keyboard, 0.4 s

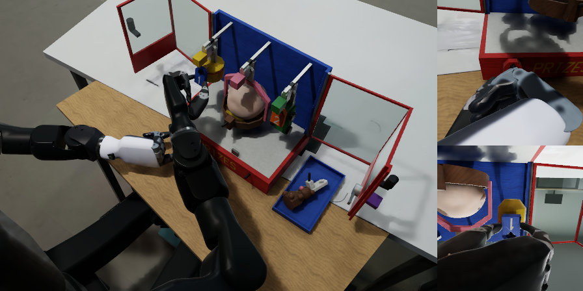R -46 637 588, 61 19 77, -79 3 62, 28, tips -22 105 164, -24 153 181, -27 98 112, -47 103 114, -63 103 107. L -114 775 514, 63 49 60, 71 -6 -70, 42, tips 48 105 159, 50 169 163, 42 111 102, 62 113 95, 78 117 89. Camera 821, 0 84 54, 100 0 0

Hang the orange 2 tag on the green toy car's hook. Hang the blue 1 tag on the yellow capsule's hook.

R> d2 f2 w2 x28 L> z7
